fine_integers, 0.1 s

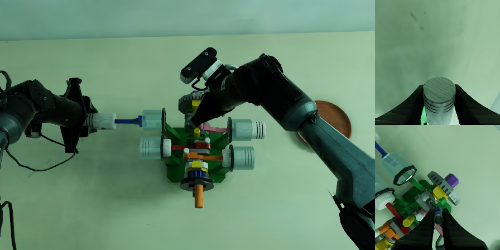R 392 -32 196, 30 30 -90, 70 -72 0, 10. L 394 242 120, 27 -26 -92, 96 -2 29, 40. Camera 18 12 855, 44 0 -90, -2 -100 -1
39183,-3178,19606,-26969,-10981,-6034,1044,39356,24242,12043,20042,18840,268,3963

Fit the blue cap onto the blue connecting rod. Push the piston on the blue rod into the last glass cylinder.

39185,-3195,19630,-26960,-10999,-6028,0,39463,23648,12148,20057,18873,403,0
